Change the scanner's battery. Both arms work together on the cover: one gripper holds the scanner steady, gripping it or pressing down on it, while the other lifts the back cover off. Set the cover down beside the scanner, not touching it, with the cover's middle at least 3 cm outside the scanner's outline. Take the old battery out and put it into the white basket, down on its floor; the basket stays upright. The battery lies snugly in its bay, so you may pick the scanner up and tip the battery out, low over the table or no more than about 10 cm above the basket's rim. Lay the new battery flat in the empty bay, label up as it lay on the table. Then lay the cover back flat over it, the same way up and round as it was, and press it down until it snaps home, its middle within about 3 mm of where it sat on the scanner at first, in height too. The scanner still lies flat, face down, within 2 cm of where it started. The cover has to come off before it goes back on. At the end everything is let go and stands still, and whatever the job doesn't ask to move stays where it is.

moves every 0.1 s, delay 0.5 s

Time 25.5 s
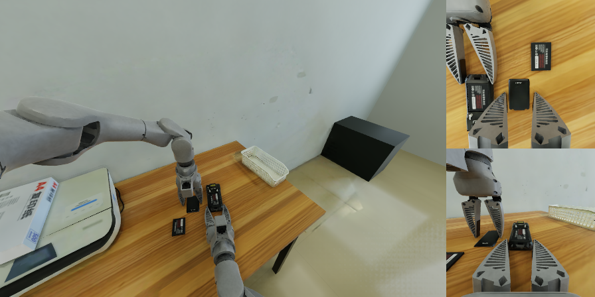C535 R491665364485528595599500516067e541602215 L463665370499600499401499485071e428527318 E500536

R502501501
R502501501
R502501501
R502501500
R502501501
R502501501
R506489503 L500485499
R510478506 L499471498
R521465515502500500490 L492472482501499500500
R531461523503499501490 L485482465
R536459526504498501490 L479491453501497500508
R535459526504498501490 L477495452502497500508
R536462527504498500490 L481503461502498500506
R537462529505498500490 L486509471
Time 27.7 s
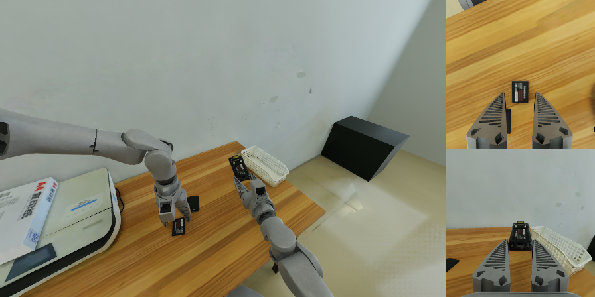C535 R523638386481521596597490522066e558607221 L454658342499600499402499482079e402520303 E500536

R544483538511494481490
R544482538511494480490
R545481538511494480490
R544482537511494481490
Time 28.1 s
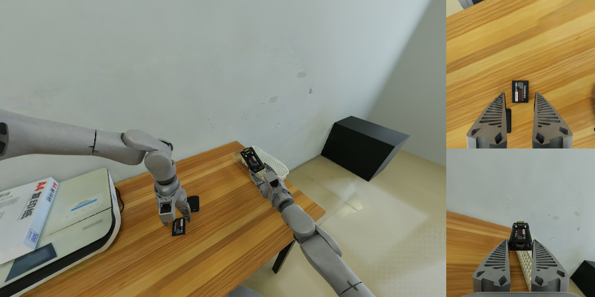C535 R544636401478514597587459526066e573608235 L454658343499600499402499482079e402520303 E500536

R525484524507496489490
R507484511504499497490
R495490503
R495493501
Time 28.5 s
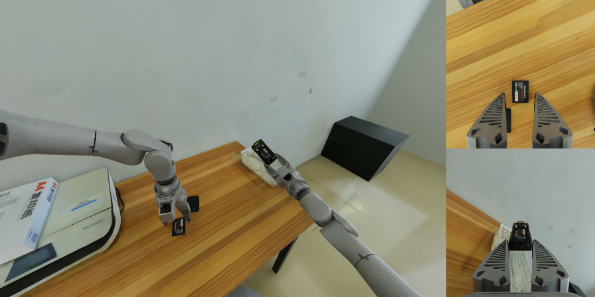C535 R562634415474509596571434525066e584606249 L454659343499600499402499482079e402520303 E500536

R495493501
R495492501
R496493501
R497496501
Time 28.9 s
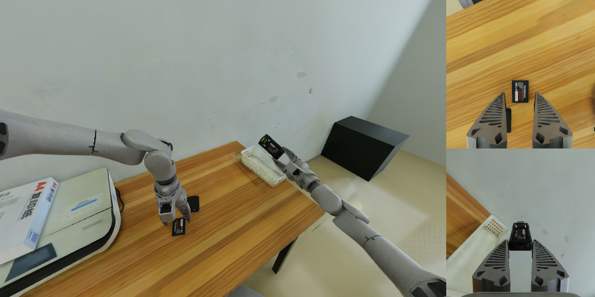C535 R572631423472506596561424523066e589602260 L454658343499600499402499482079e402520303 E500536

R498498500
hold
hold
hold
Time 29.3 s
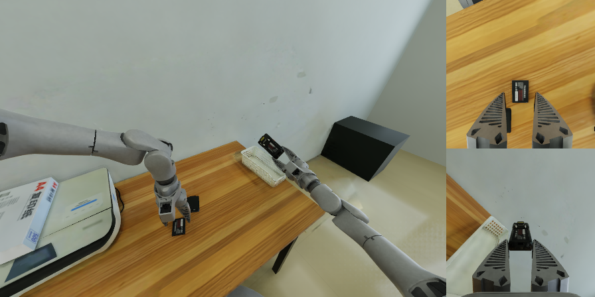C535 R572630423471505596561424523066e588602260 L454658343499600499402499482079e402520303 E500536

hold
R501500499504499485490 L500507501500500500493
R502501499508498471490 L500515502500500499493
R507500500510499466490 L499517500499500500493
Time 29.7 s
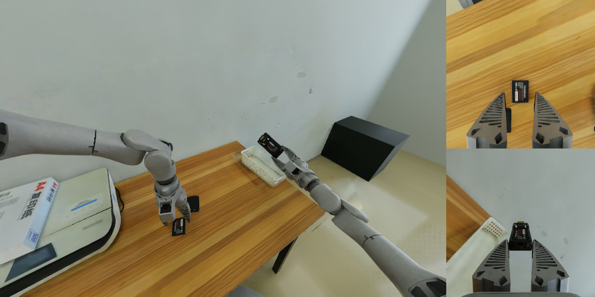C535 R571629423471505596561424522066e589602260 L454658343499600499402499482079e402520303 E500536

R509498501510500466490 L498514498
R509497501510500466490 L500510498
R509497501510500466490 L500508497
R509497501511500466490 L500505497
R510495501511500467490 L499503498
R510495502511500467490 L499502500500500500493
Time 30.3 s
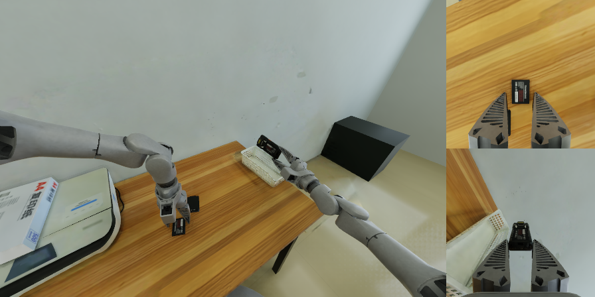C535 R570630422469505595525404514066e593600259 L454663344500600500402500482070e403522304 E500536

R510494502511500466490 L499502500500500500493
R509493503507501481490 L499501499500500500486
R509493503503502495490 L499501499500500500486
R506497502 L500491499500500500486
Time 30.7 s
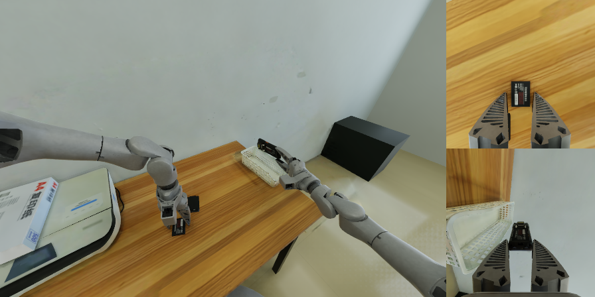C535 R570630421470506595476403499066e598598258 L454665343500600499402500482069e404523305 E500536

R505498502 L500480499500500500486
R504498501 L500483500500500500493
R504498501 L501492501500500500493
R503499501 L502497498499500500493
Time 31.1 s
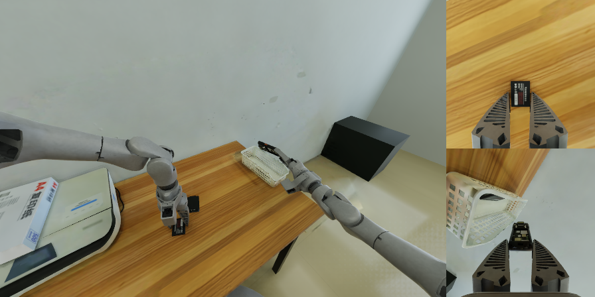C535 R572629421471506595444418488066e600597257 L454665344500600500402500482052e404523305 E500536

R502500501 L502498498
L501498500
L501498500
L501498499
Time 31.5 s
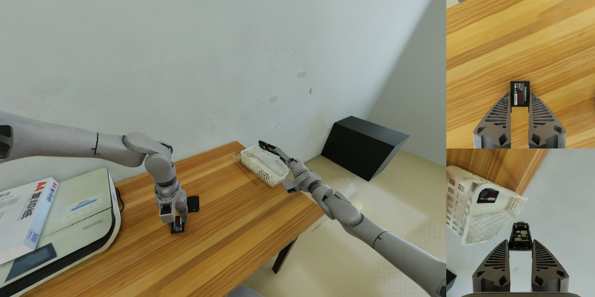C535 R572629421471506596444418488066e600597257 L453661344499600500402499482048e403521304 E500536

hold
hold
hold
hold
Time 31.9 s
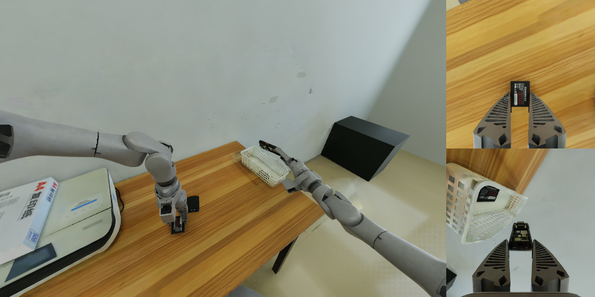C535 R573629422472505596444418488066e600597257 L453661343499600499402499482048e403521304 E500536

R495500496495501517490
R490500493490502533490
R483505488488500540490 L500497500
R481507486488500540490 L500494500
R482506486488501540490 L500493501
R481505486488501540490 L500493501
R477505484489501539490 L500493500
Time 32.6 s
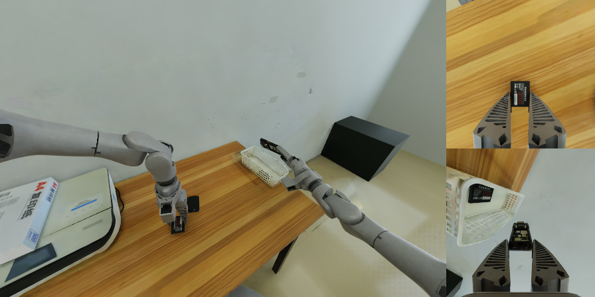C535 R573627422473505596457410492066e599597257 L454660343499600499402499482048e403520304 E500536

R474505482490502537490 L500492500
R462507473490503532490 L500493501
R453509466490505527490 L501493503
R451512463488506526490 L503494503
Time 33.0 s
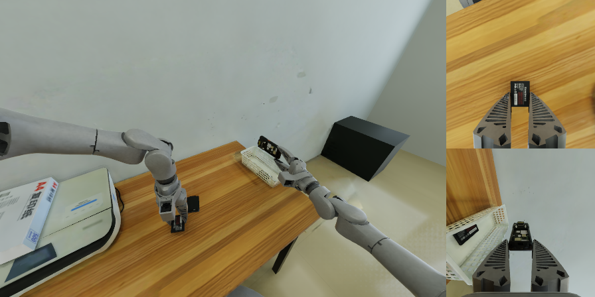C535 R569628419473505596506400507066e596600254 L454659343499600499402499482048e403520304 E500536

R454512463488506526490 L504495504
R454511464489506526490 L504497505
R452512463489507526490 L504499506e508493505
R453510464489507526490 L504500506500501500490e509494506
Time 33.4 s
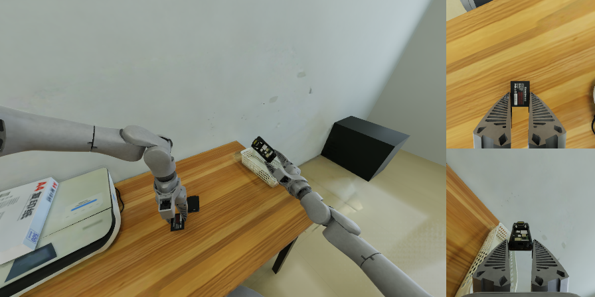C535 R557629411475506597558421520066e586605245 L454655344499600499402499482048e402518303 E500536

R453509464489507526490 L506499509
R455511465489507526490 L506500507
R455513465489507526490 L507500506
R460517468491505518490 L507501505
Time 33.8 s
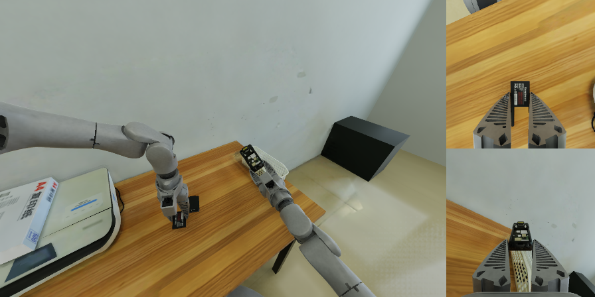C535 R541633399479513597581446524066e573608232 L456654345500600499402499482048e403517304 E500536

R465521472494503510490 L506502505
R471526476496502504490 L506502504
R473526478498502501490 L506502504
R474526479498502500490 L506502504500501500490
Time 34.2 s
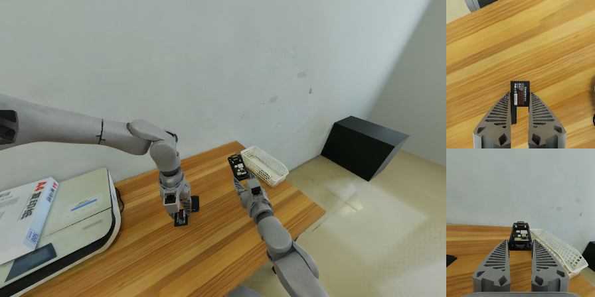C535 R521636386482520596596481521066e556607220 L457653347499600499401499483048e406516306 E500536

R474526479 L506502504
R475526480499501500490 L506502504
R476527481498501500490 L506502505
R486523489 L506502505e509497505
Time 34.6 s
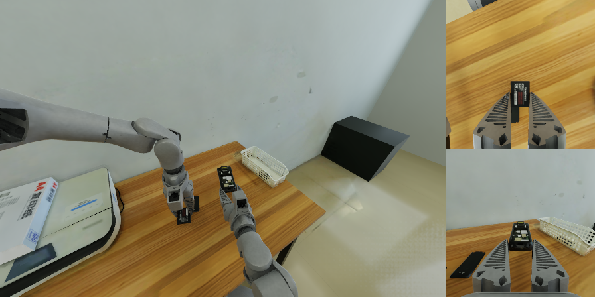C535 R505646374484527595599499517066e545603213 L460653349499600499401499483048e409516308 E500536

R495518498 L506502504e509497505
R500510502 L514501514
R502506502e506504507 L523501521
R503503501e507504504 L530503524
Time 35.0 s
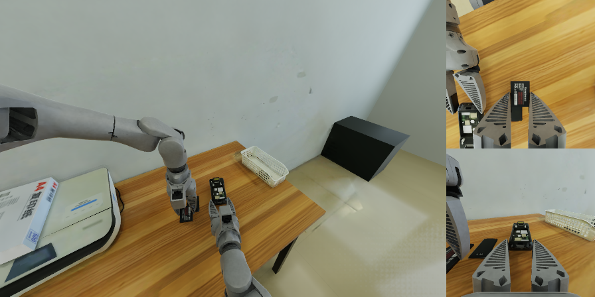C535 R494657366485530594599499516066e541601212 L462653351499600499401499484048e411516309 E500536

R503501501 L532505525
R502502500 L532506526
R502502499 L533506525
R502502499 L533506525
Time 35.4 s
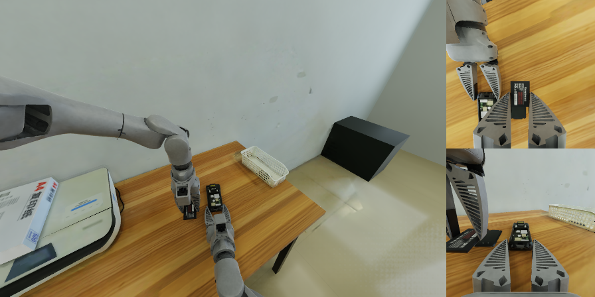C535 R491664364485531594599499516066e540601214 L466653355499600499401499484048e417516312 E500536

R501501499 L533506525
L524511516
L515516508
L506516502
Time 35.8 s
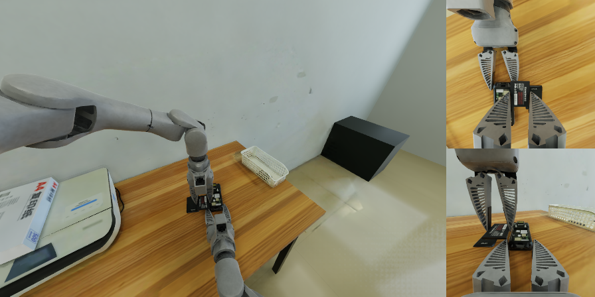C535 R491664364485530594599499516066e541602215 L479654366500600499401500484048e431520318 E500536

L503514500
L500509500
Re504502501 L499505500
Re504502501 L498503501
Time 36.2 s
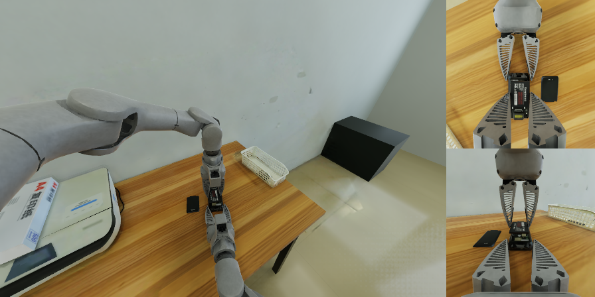C535 R492664364486530594599499515066e541602215 L490656375499600499401499484048e447526321 E500536

L498503501
L498503501
L498503501
L498502501
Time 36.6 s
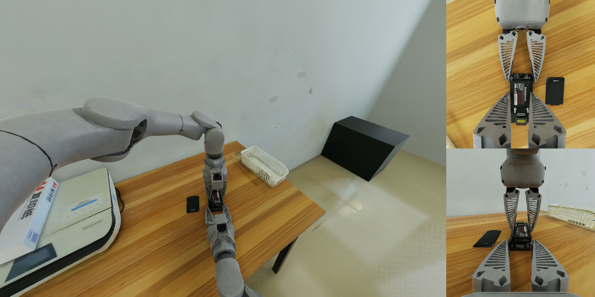C535 R492664364486530594599500515066e541602215 L491659375500600499401499484048e451529321 E500536

hold
hold
hold
hold
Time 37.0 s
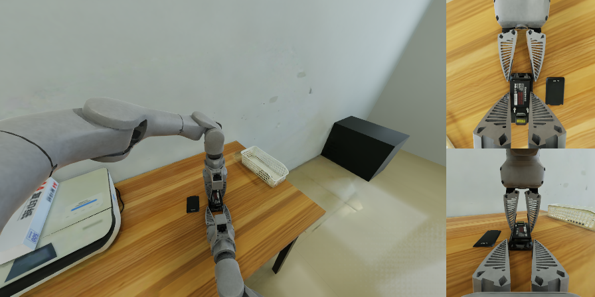C535 R492664364486530594599500515066e542602215 L491660375499600499401499484048e451529321 E500536

L499500500500501500490
hold
hold
hold
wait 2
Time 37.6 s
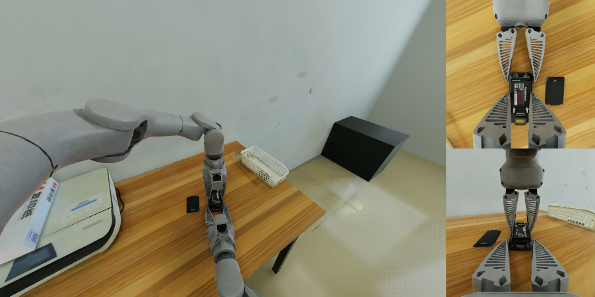C535 R492664364486530594599500515066e542602215 L491660375499600499401499484048e451530321 E500536

L500500500500501500514
L500500500500501500514
L500500499500500500510
hold
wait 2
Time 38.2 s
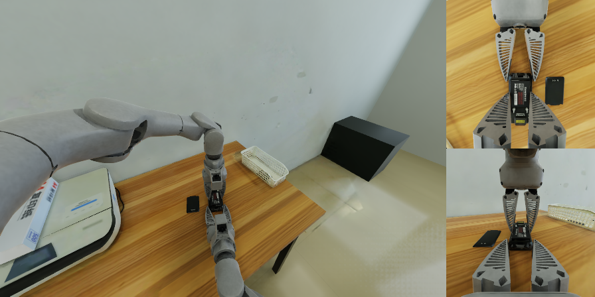C535 R492664364486530594599500515066e542602215 L491660375499600499401499485049e451530321 E500536

hold
hold
L497490500
L495480500
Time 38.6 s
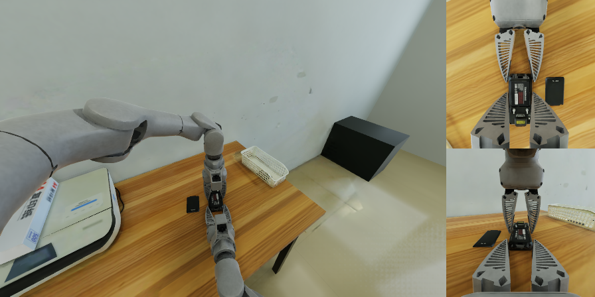C535 R492664364486530594599500515066e542602215 L491660375499600499401499486060e450529321 E500536

L480483497500500499510
L467491495500500499510
L458496495501499500513
L459497495501499500509
L460499495500499500512
L460500495500499499509
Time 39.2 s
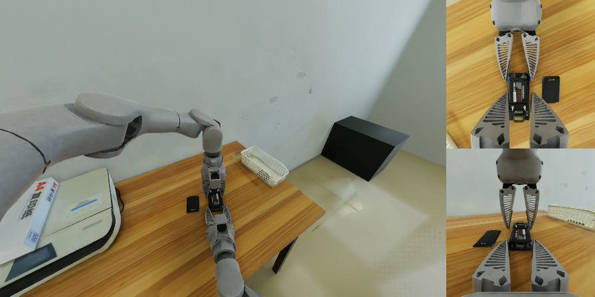C535 R492664364486530594599500515066e542602215 L488657374499600499401499486062e447526320 E500536

L474506495500500499506
L487512497
L498509497
L499505496
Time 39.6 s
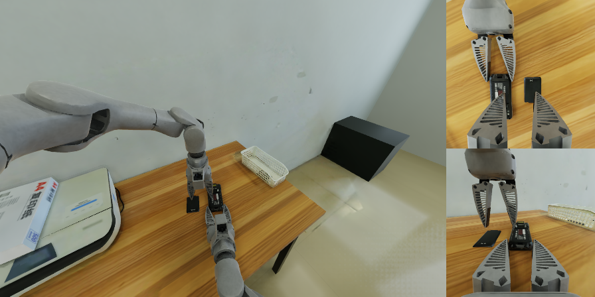C535 R492664364486530594599500515066e542602215 L475655372499600499401499485075e434522319 E500536

L500502497
L500501498
L501501497
L501502497
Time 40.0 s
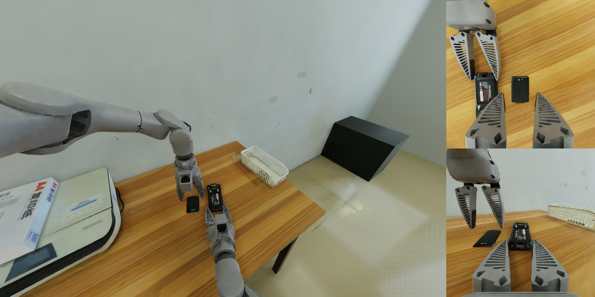C535 R492664364486530594599500515066e542602215 L464658371500600500401500484084e427522317 E500536

L501501498
hold
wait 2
L501508500500500500495
L502515500500500500495
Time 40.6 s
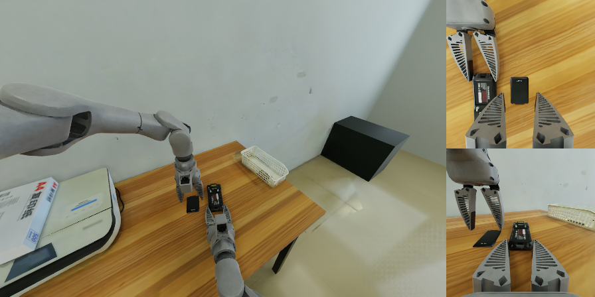C535 R492664364486530594599500515066e542602215 L464658371500600500401500484084e427522317 E500536

L501516500500499500493
L501513501
L500510502
L500507502
L499504502
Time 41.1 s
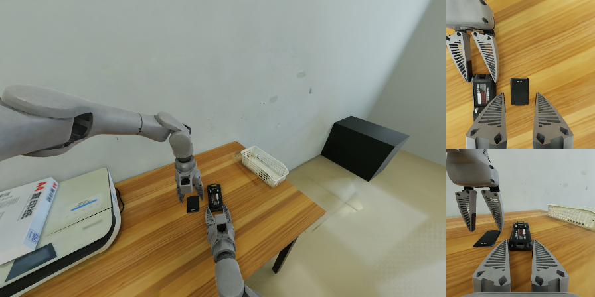C535 R492664364486530594599500515066e542602215 L464659370500600500401500485083e427523317 E500536

L499502502
L499501503500500501495
L499500503500500501495
L499500500500500500492
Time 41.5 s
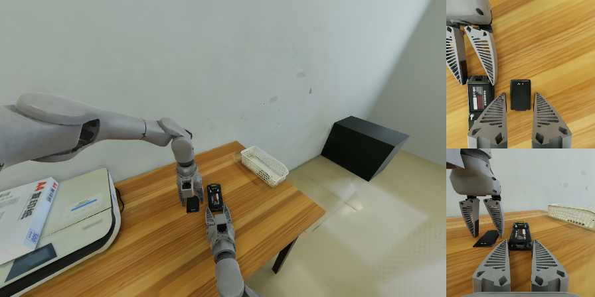C535 R492664364486530594599500515066e542602215 L465665370500600499401500485076e429526318 E500536

L499500499500499500492
L500500501500499500492
L501500501500500500492
L500500501500500500492
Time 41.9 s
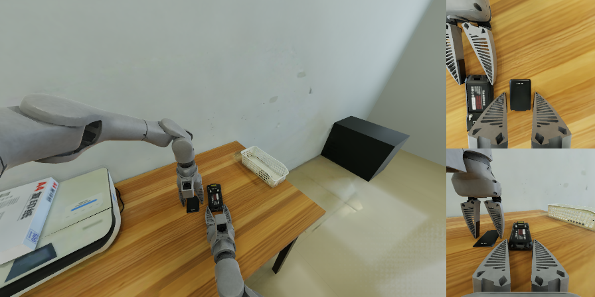C535 R492664364486530594599500515066e542602215 L464666371500600499401500485072e430527318 E500536

L500500500500500500492
L500500500500500500492
L500500500500500500495
L500500500500500500495
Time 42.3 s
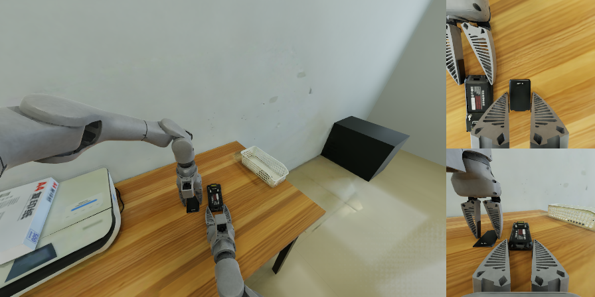C535 R492664364486530594599500515066e542602215 L464666370500600499401500484059e430527318 E500536

L500500500500500500506
hold
L500486500
L500473500
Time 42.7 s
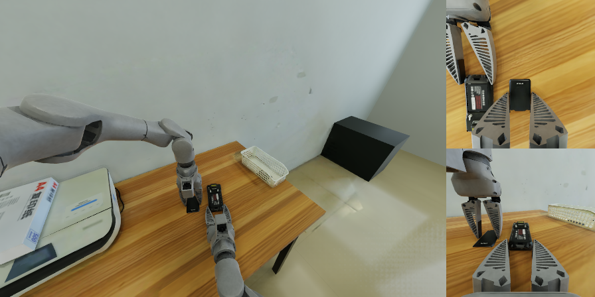C535 R492664364486530594599500515066e542602215 L464666371500600499401500484056e430527318 E500536

L512471504
L523475507
L535486508
L541494510
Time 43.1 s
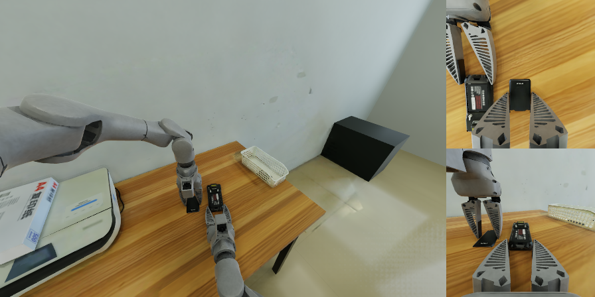C535 R492664364486530594599500515066e542602215 L464665370500600499401499485056e430526318 E500536

L544499508
L544501506500501500500
L534505505
L525510502
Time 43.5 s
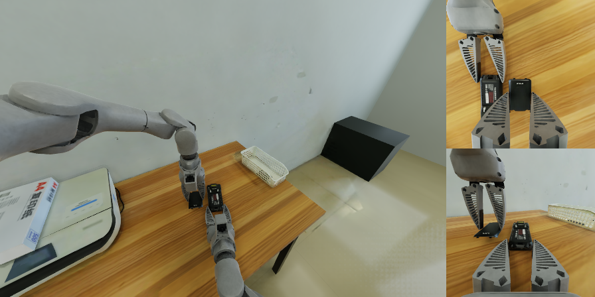C535 R492664364486530594599500515066e542602215 L470656371500600499401499485056e431522318 E500536

L513511499
L506511498
L503506499
L502502499
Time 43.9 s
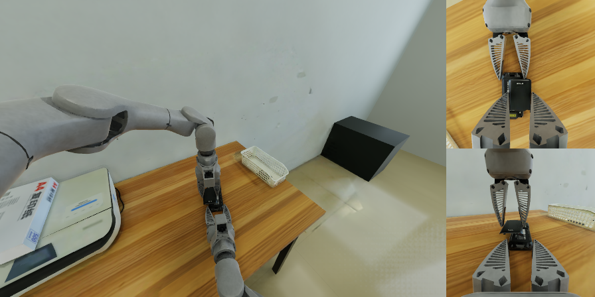C535 R492664364486530594599500515066e542602215 L486655375500600500401500485056e443524320 E500536

hold
hold
L501500500500501500514
L501500500500501500513
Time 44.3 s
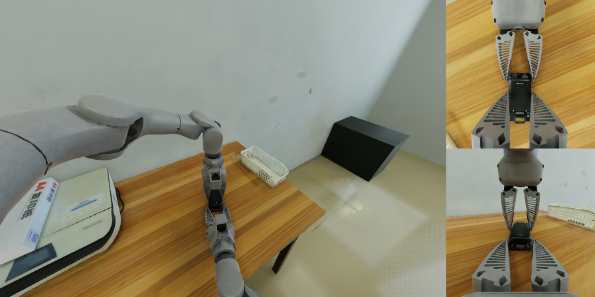C535 R492664364486530594599500515066e542602215 L490659375500600499401500485056e449528321 E500536

L500501500500500500508
hold
hold
hold
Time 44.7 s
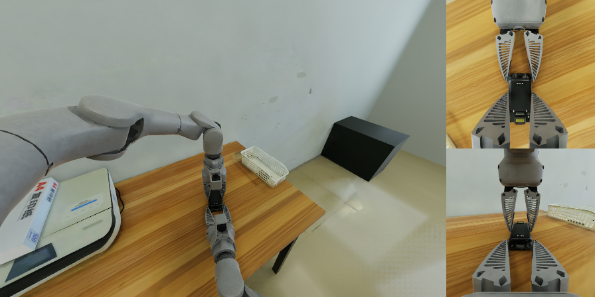C535 R492664364486530594599500515066e542602215 L490659375500600499401500485058e449528321 E500536

L500495501
L500491501
L500492501
L500496501
L500498500500500500468
L500498500500500500468
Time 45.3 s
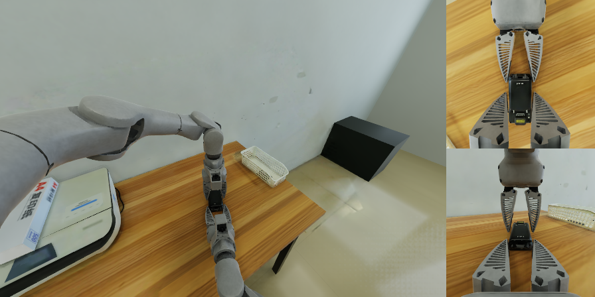C535 R492664364486530594599500515066e542602215 L491659375500600499401500486067e449528321 E500536

L500498500500500500486
hold
hold
hold
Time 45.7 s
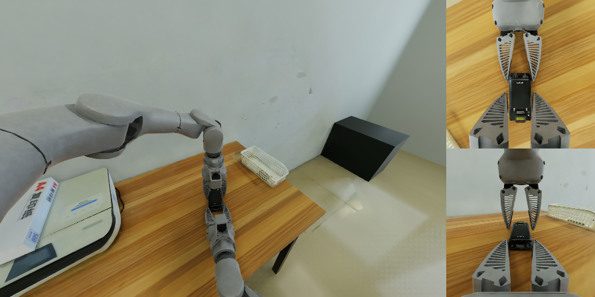C535 R492664364486530594599500515066e542602215 L490658375500600499401500486058e449527321 E500536

hold
hold
hold
hold
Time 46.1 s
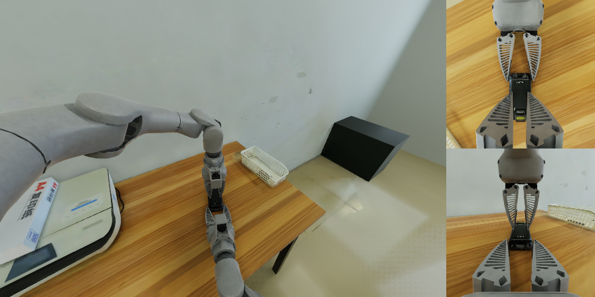C535 R492664364486530594599500515066e542602215 L491657375500600499401500486034e449527321 E500536

hold
L500506500
L500511500
L501512499
L500511499
L500507499
L500505499
L500498499
L500493499
L500481499
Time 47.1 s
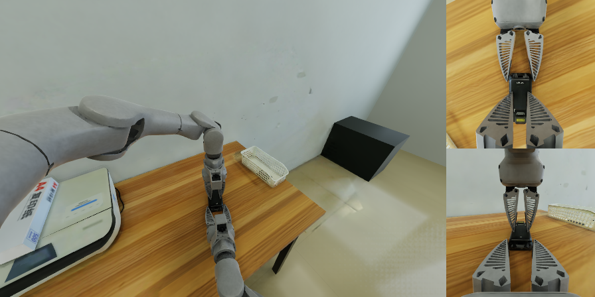C535 R492664364486530594599500515066e542602215 L491659375500600499401500485034e449528321 E500536

L501472500
L501480502
L500492503
hold
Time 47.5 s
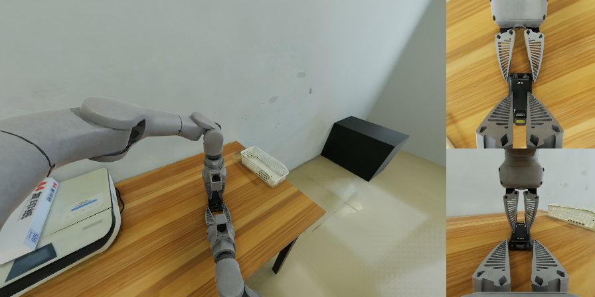C535 R492664364486530594599500515066e542602215 L490660375500600499401499485034e449528321 E500536

hold
hold
R500501500500500500518 L496496500
R500501500500500500518 L490492499
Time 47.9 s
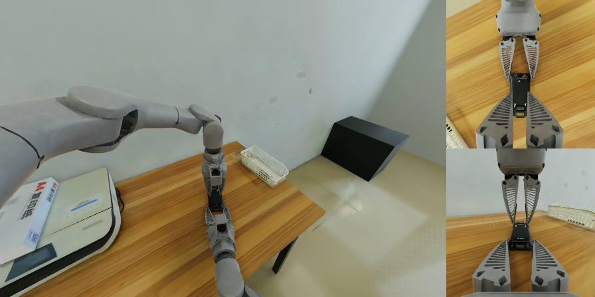C535 R492664364486530594599500515066e542602215 L490653375499600499401499486034e447524321 E500536

R500501500500500500517 L488491498
R500499501501500500505 L487491498
R501495493 L486491498
R503492486 L486491499
R503486481 L487491499e493487498
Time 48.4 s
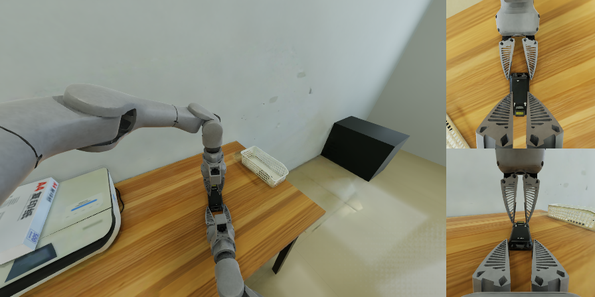C535 R492664364486530594599500515066e542602215 L490652375500600499401499486034e446523320 E500536

R503482480 L487491498e494486497
R503474482 L495492501
R504470483 L499497501
R503481490
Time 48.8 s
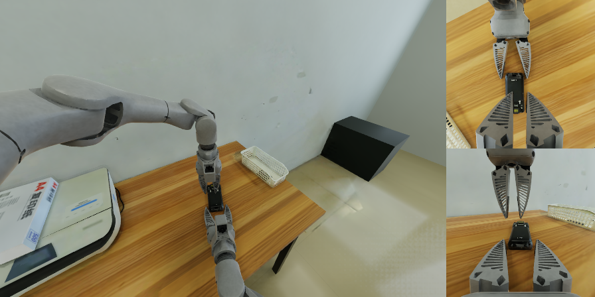C535 R492664363486530594599500515081e543602213 L485647374500600499401500486034e440519320 E500536

R501494495 L501501498
R500499498 L501501498
R500498499 L502501499
R501498499
